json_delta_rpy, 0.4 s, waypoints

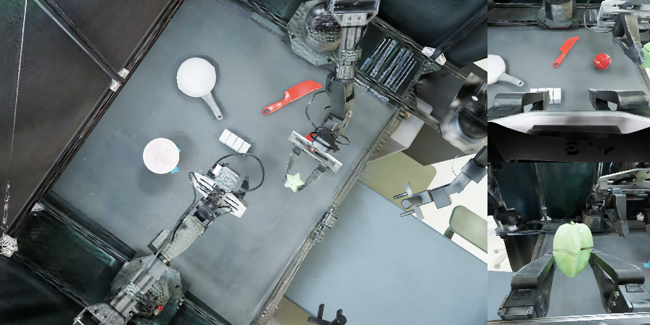R -167 -14 209, 2 100 -7, 100 -2 1, 39. L -30 46 206, -3 -76 -64, -100 3 2, 51. Camera -99 117 1417, 5 -9 -99, -83 -55 0

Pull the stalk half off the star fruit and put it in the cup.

{"right": {"position": {"x": -0.7, "y": 0.0, "z": 2.7}, "rotation": {"roll": 0.3, "pitch": 0.1, "yaw": 0.2}, "grip": 0.00}, "left": {"position": {"x": -83.6, "y": 28.2, "z": 46.9}, "rotation": {"roll": -11.4, "pitch": -0.6, "yaw": 1.5}, "grip": 0.84}}
